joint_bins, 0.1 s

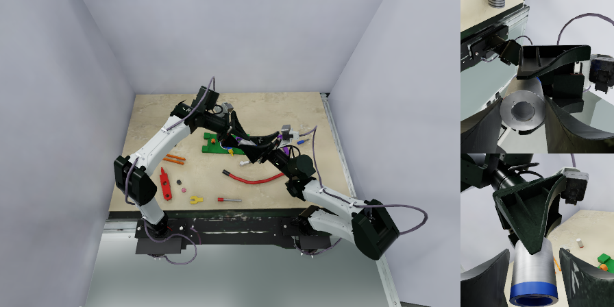R joints 37 59 22 59 -16 34, 239 -50 314, 56 75 35, 80 -39 -46, 56. L joints -34 98 97 -49 49 -60, 244 -40 308, -8 -86 -50, 17 -51 84, 44. Camera -163 8 966, 48 0 -88, -1 -100 -1

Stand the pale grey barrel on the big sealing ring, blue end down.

121 114 117 127 122 131 161 128 128 128 128 128 128 88
